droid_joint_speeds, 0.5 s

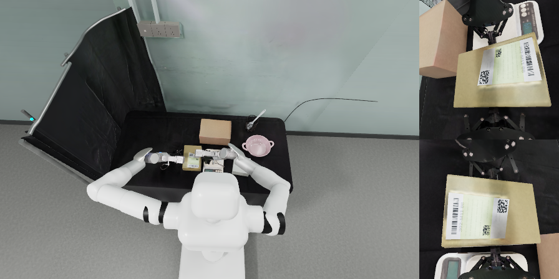R joints 51 24 -70 -87 7 32 38, 432 90 75, 20 61 -76, 96 4 28, 0. L joints -65 70 97 -96 -17 -7 -24, 427 227 80, 41 -59 -70, -88 -4 -48, 0. Camera -150 8 1377, 49 3 -87, 9 -100 1

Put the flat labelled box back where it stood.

[-0.05, -0.28, -0.09, 0.27, -0.06, -0.06, -0.11, 1.00, 0.11, 0.04, 0.06, 0.24, 0.05, -0.30, 0.11, 1.00]
